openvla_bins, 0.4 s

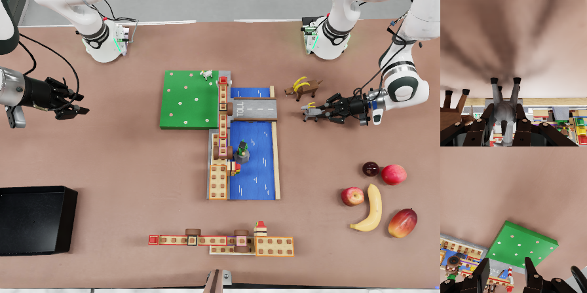R -427 -130 812, 44 7 90, -47 -83 30, 48. L 416 -143 1100, -86 14 50, -4 94 -34, 30. Camera 1047, -2 -33 -94

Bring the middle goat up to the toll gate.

130 127 129 127 128 128 137 128 128 128 130 128 128 0
